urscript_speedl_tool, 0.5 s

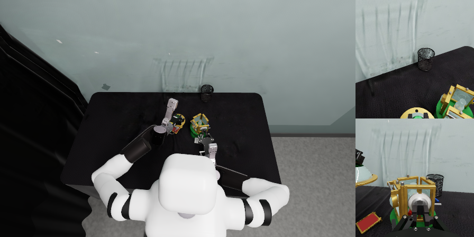R 150 1123 552, -14 -10 99, 99 0 14, 10. L -4 1040 613, 36 55 76, 90 0 -43, 20. Camera 1249, 0 87 50, 100 0 0

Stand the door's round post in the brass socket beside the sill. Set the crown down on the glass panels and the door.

speedl(in_tool([-0.008, 0.002, -0.002, -0.01, 0.00, 0.00]), a=5) # right
rq_move(255) # right
speedl(in_tool([0.000, 0.000, 0.000, 0.00, 0.00, 0.00]), a=5) # left
rq_move(255) # left
